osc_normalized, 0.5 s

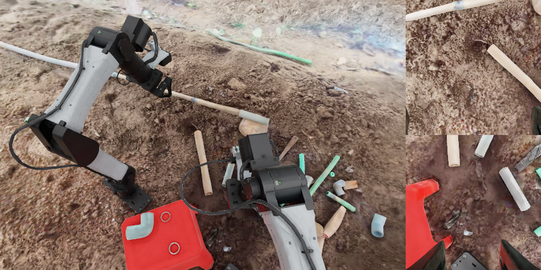R 148 -98 622, 17 24 -95, 71 -71 -5, 45. L 272 308 669, 44 -2 -90, 2 -100 3, 98. Camera -76 -145 1186, 45 35 -82, 61 -80 0

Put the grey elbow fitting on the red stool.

[0.683, -0.526, -0.216, -0.120, -0.160, 0.051, 0.10, 0.000, 0.000, 0.000, 0.000, 0.000, 0.000, -1.00]
